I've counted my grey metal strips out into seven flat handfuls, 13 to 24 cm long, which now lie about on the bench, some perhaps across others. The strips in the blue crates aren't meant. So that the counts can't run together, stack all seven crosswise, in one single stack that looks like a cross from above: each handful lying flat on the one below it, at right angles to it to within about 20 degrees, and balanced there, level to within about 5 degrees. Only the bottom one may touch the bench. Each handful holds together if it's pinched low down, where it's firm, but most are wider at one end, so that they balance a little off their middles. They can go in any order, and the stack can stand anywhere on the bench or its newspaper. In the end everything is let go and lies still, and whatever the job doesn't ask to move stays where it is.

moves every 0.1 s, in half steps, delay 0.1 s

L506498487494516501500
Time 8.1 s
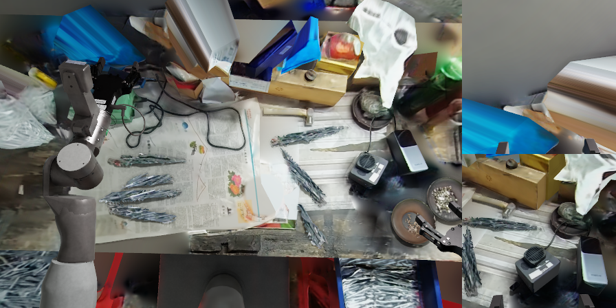C578 R604676257470557576594504535070e570649148 L437676342515529595599499484070e423668199

L513498473488530502500
L504492468485534506500
L506494467485536506500
L506490468487536508500
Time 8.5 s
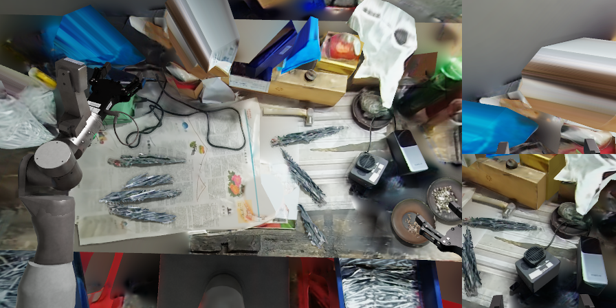C578 R604676257470557576594504535070e570649148 L441677337534538586593497464070e413665199

L506492468487536508500
L508492469487536510500
L508496469487536510500
L510494469489536511500
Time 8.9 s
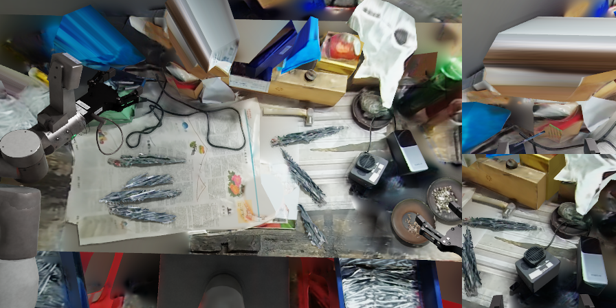C578 R604676257470557576594504535070e570649148 L443675329553548570581497441070e399658203

L508496471488536513500
L508496471488536515500
L508494471490536515500
L508494471492536515500
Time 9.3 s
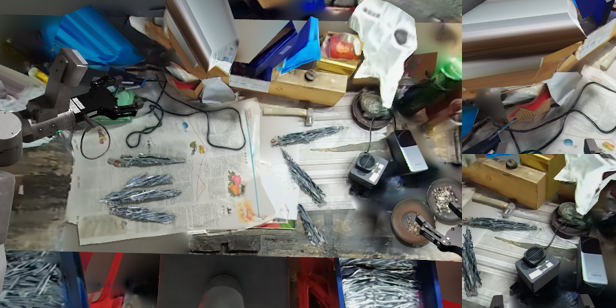C578 R604676257470557576594504535070e570649148 L446674322565558550562497422070e388649210

L508496471492536515500
L508496471494536515500
L508494471494536515500
L508494471494536515500
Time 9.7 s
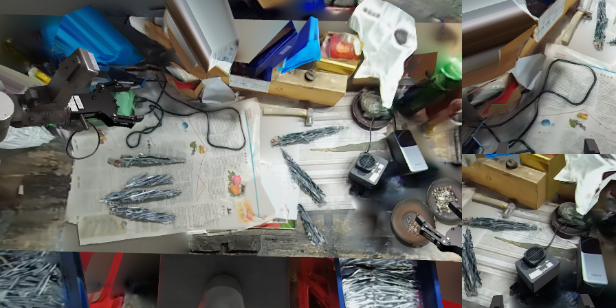C578 R604676257470557576594504535070e570649148 L449674315569567528540497408070e382641218

L508494471496536516500e478444544
L508494471498536518500e481442542
L504496470500538520500
L510494471500538518500
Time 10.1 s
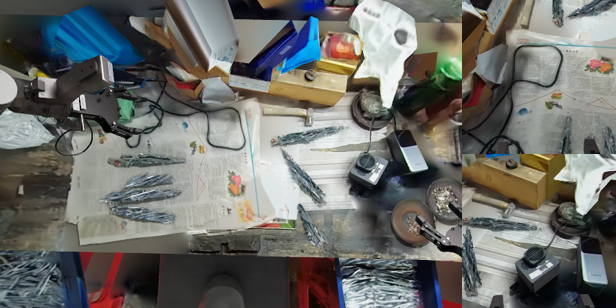C578 R604676257470557576594504535070e570649148 L451673308566575508515497401070e379631226

L512494471500536516500
L508494469502536516500
L504496470502536518500
L506496470504538519500e497414540
